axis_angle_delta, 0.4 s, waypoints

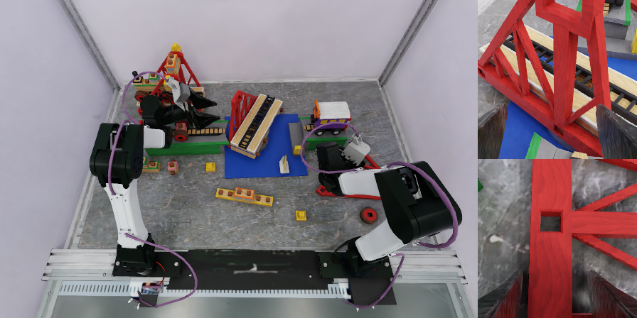R 318 -334 20, 60 -62 -50, -71 -70 2, 44. L 464 114 165, 25 -96 9, -97 -25 0, 60. Camera -110 4 850, 49 3 -87, 1 -100 -3

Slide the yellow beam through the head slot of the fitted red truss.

right position: -2.6 4.3 4.8; rotation: 0.31 0.34 0.89 13.8; gripper: 4.5
left position: 0.0 0.0 0.0; rotation: -0.28 -0.73 0.62 0.1; gripper: 6.0
